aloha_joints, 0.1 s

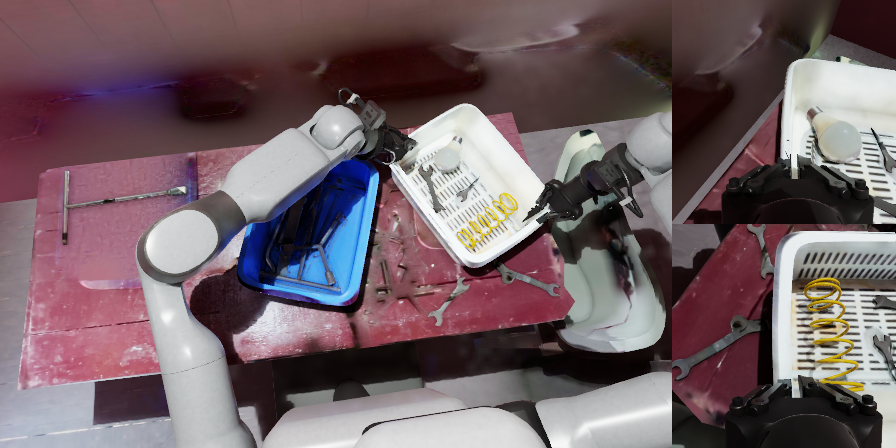R joints 96 29 -149 82 47 35 -83, 381 -430 65, -14 37 -92, 90 44 4, 11. L joints 139 84 -93 -64 -109 29 15, 606 -220 68, 22 -69 -69, -88 -45 16, 9. Camera 176 30 972, 28 -4 -96, -15 -99 0
[2.417, 1.473, -1.620, -1.115, -1.899, 0.514, 0.259, 0.10, 1.678, 0.506, -2.596, 1.434, 0.825, 0.605, -1.442, 0.12]

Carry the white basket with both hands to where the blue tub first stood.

[2.372, 1.472, -1.605, -1.119, -1.936, 0.523, 0.271, 0.01, 1.715, 0.519, -2.597, 1.420, 0.852, 0.595, -1.479, 0.00]
